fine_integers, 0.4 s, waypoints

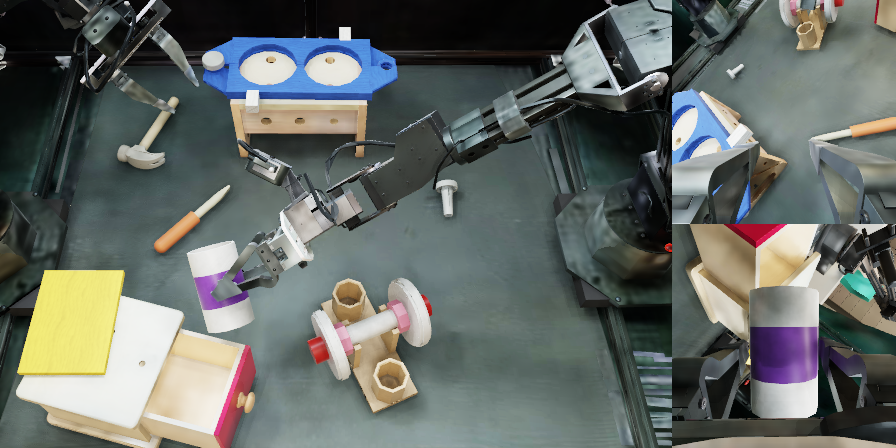R -131 101 168, -38 86 -33, -63 2 78, 58. L 159 182 191, -31 -69 -66, -63 67 -39, 43. Camera -500 -11 857, 55 -3 -84, -2 -100 2
-13051,10061,16758,-12178,21641,17456,5755,15882,18187,19104,7165,-23416,8353,4250

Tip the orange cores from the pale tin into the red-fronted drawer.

-19031,11177,16758,-10802,23436,18498,4276,13882,18226,17604,4811,-25155,7548,4250
